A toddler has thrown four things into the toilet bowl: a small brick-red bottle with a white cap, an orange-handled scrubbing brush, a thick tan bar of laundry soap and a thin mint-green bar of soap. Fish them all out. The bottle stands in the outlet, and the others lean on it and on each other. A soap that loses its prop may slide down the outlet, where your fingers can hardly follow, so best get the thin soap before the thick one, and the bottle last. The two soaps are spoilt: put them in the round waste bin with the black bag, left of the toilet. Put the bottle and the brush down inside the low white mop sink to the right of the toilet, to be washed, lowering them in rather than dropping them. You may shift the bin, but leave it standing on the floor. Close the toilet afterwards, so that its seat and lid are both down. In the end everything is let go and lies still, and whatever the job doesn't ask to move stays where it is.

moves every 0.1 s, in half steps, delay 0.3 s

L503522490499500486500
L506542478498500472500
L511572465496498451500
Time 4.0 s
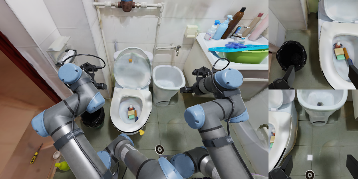C552 R586643356499588547600500501088 L443641359499588548600501500087

L514584459495498443500
L516594455496498435500
L514594453496498435500
L514594453496498435500
L514594453494498435500
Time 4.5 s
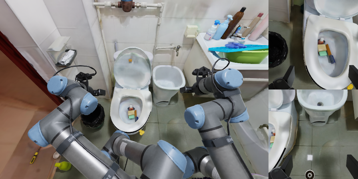C552 R586643356499588547600500501088 L445654352525585546596471501087

L514592455496498435500
L512592455496498435500
L512592453496498435500
L514594453494498435500
L516606455495498437500
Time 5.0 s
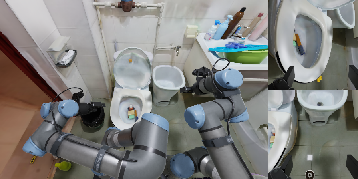C552 R586643356499588547600500501088 L448675342564564544569428504087

L520618460495498441500
L522630474498500458500
L525636486497500470500
L526638500499500486500
L528636506499500494500
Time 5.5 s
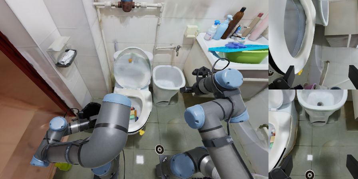C552 R586643356499588547600500501088 L451700332586528543528404508087

L523612510
L519588510
L510546505
L504520502
hold
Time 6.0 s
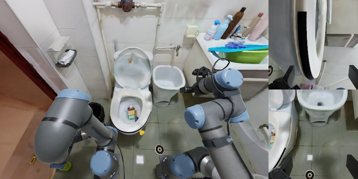C552 R586643356499588547600500501088 L457729332588521543519402509087

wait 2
L517504513
L534508525
L543508532
L538508527
L528498520
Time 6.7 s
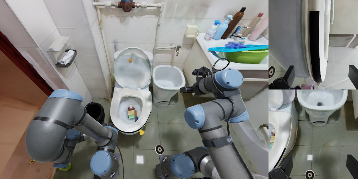C552 R586643356499588547600500501088 L459733334588521543519402509087

L521488516498500498500
R498508502497514506500 L511466509494498497500
R496514506495526512500 L507452507490496495500
R493526509490546517500 L507416515480494494500
R493532511488554521500 L510390523475492490500
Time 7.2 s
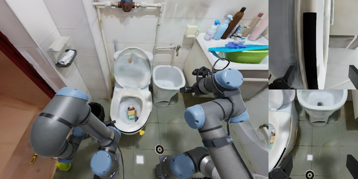C552 R586643356499588547600501501088 L466733339588521543518402510087

R493534511488560523500 L507368535469490491500
R493532511488560525500 L505364537467486489500
R491530511488560525500 L502362546467486491500
R491532513486560525500 L502364552467486491500
R491532511488560523500 L501370564466486493500
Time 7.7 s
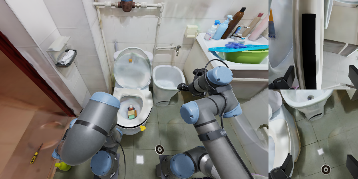C552 R585649358502592540592514464088 L468711344587523544511405528087

R493532511488560523500 L502374570466484495500
R491532511488562525500 L503380581466484497500
R491534513486562525500 L505384587466486497500
R491532513488562525500 L504392597466486499500
R491530513488560523500 L503396603466486499500
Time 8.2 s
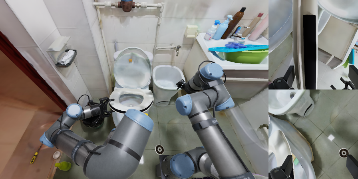C552 R583656360501595530561523424088 L468681357583530547501416554087

R493532511488562521500 L505406611466484501500
R491534511485562517500 L504410615466486501500
R493532513485564513460 L506422621468486503500
R491534513483562511460 L505428625468486503500
R493532511483564509460 L507442631465486505500
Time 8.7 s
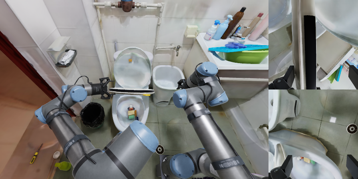C552 R581664363495598521513521403088 L469658380578543546493433574087

R491532511483564507463 L504446635465486505500
R491532511483564507479 L504458635467488507500
R491534513483564507488 L504466635469488507500
R491532513481564508500 L505478625471490508500
R493532513481564506500 L504486617473490506500
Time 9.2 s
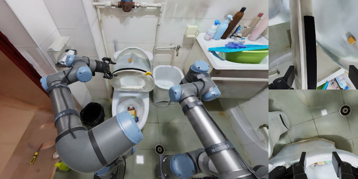C552 R579671366496599510463508407040 L470643409571557541486455588087

R491532513481564506500 L504492593477492506500
R491534511483564507500 L503496577482494504500
R491532511483564507500 L501500554488496505500
R491532513483562507500 L502502546490496503500
R493526511485552507500 L501502534492498503500
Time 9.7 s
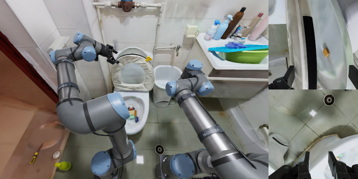C552 R577679369493600499423494437033 L471638435565569533481473594087

R493520509490540505500 L501502530492498501500
R497510506494522503500 L501502516
R498504504498508500500 L501502506
hold
hold
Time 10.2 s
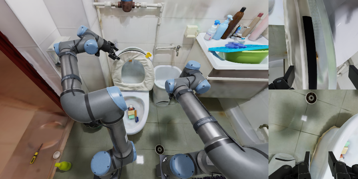C552 R575685371486599492405485474033 L471639445563572529479480596087

hold
hold
R474514504496502498500 L483480487
R447528508494504496500 L466460473
R409548512489508493500 L442464447
R390556515487508491500 L432482432
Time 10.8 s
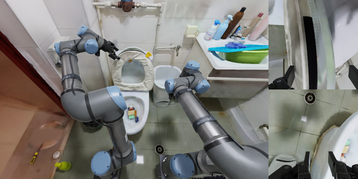C552 R574685371486599492404485476033 L471639445563573529479480596087

R374562517485510491500 L423524413
R374560519487508491500 L422550407
R374562519487510491500 L426574401496494502500
R374562519487508489500 L428576405492488505500
R374562519487510489500 L449578421475474510486
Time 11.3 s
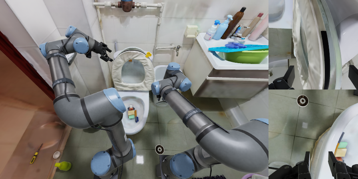C552 R552696374492598484402489483033 L457637431563573529479480596087

R374562519487510491500 L465576437465464513486
R376566517487510491500 L486570457456456516486
R380572518487508491500 L493564465458456517500
R394588519487508491500 L498560472458456517500
R408604520489508493500 L499560470459454515500
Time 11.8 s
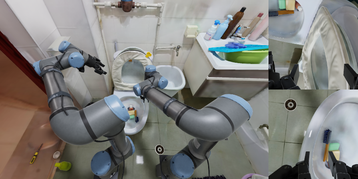C552 R524711378498596474401495491033 L445654413553581526463494593074

R438622521490506495500 L499562470456454516500
R458630518494504496500 L497560470456456516500
R487638517 L497562470456456516500
R499638516 L499562470457456514500
R513640513 L501564470457456514500
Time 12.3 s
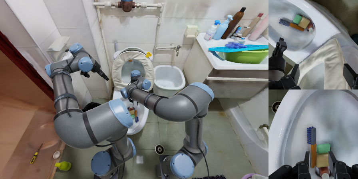C552 R504733382502594465400501497033 L444668406534593512432516572073

R517638513 L499562470459456515500
R517614510 L498548476467464513500
R513592509 L498538482473472512500
R508546505 L501520492486486505500
R504522502 L500508498494494501500
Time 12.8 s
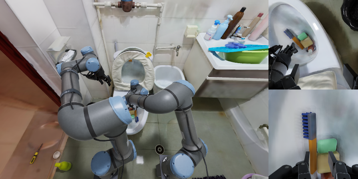C552 R504764386502594465400501497033 L444682399522597490411525537073

hold
hold
hold
hold
R505522492
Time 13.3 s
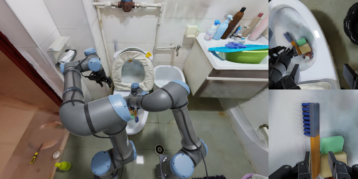C552 R505773386502593465400502497033 L444685397520596483407524527073

R509544485
R510558477
R506554476
R502538482
R499526488
R499516492
R501516490
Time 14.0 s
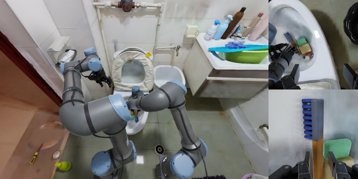C552 R506782383502594465400501497033 L444685397520596483407525527073

R501510492498500500467
R500506496498500500467
R498502498498500500468
R498502498500500500483
R500502498500500500484
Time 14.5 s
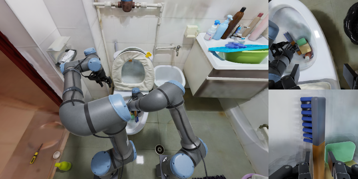C552 R507785382502593464400501497025 L444685397520596483407525527073

R500502498500500500484
R502502498500500500484
R502502498
R502502498
R502500496
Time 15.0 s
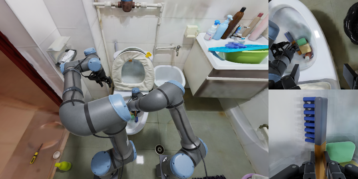C552 R506785382502593464400501497016 L444685397520596483407525527073

hold
hold
hold
hold
R500488498
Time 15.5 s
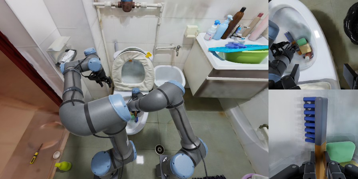C552 R506786382502594465400501497016 L444685397520596483407525527073

R500476498
R498452498
R496438500
R494414499
R492402499
R492380497
R492370497
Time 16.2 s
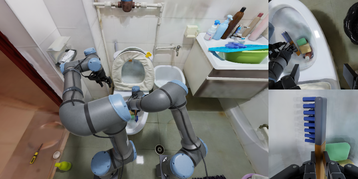C552 R506777382502593464400501497015 L444685397520596483407525527073

R494360497
R492362497
R492362497
R492362495
R494362497
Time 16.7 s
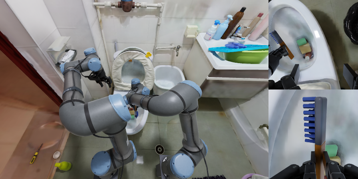C552 R506750381502593464400502497015 L444685397520596483407525527073

R494366496
R494390497
R494412497
R496454498
R498478498
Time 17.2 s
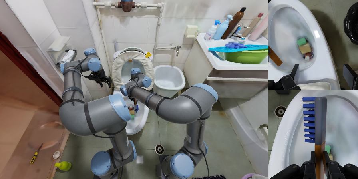C552 R505720380502593464400502497015 L444685397520596483407525527073

hold
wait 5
R532494507
R565486514
R614478524
R634474530
